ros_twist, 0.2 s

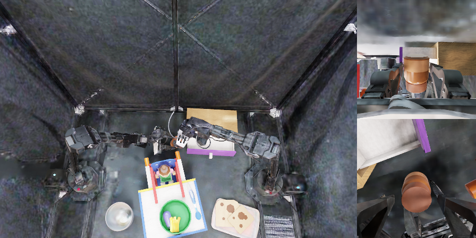R 200 -11 115, -2 27 -96, -93 36 11, 63. L 199 12 72, 6 -91 -40, 100 6 0, 51. Camera -231 -23 1260, 43 1 -90, 2 -100 0

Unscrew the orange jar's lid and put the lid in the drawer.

right_twist: {linear: {x: -0.003, y: -0.002, z: -0.005}, angular: {x: 0.01, y: -0.03, z: -0.01}}
right_gripper: {position: 0.022}
left_twist: {linear: {x: 0.002, y: 0.000, z: 0.001}, angular: {x: 0.00, y: 0.00, z: 0.00}}
left_gripper: {position: 0.011}
